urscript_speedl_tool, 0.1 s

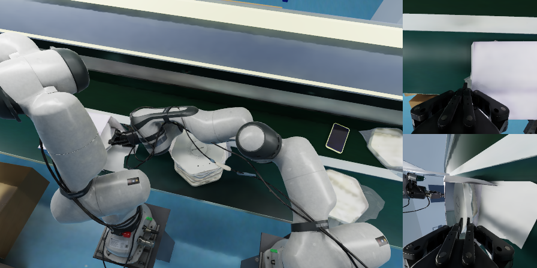R -402 929 509, -90 43 0, 43 90 -1, 15. L -690 897 569, -3 99 -17, 98 0 -20, 0. Camera 1003, 0 86 51, 100 0 0

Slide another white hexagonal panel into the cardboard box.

speedl(in_tool([0.008, -0.020, 0.041, 0.06, -0.03, -0.01]), a=5) # right
rq_move(210) # right
speedl(in_tool([0.000, 0.000, 0.000, 0.00, 0.00, 0.00]), a=5) # left
rq_move(255) # left
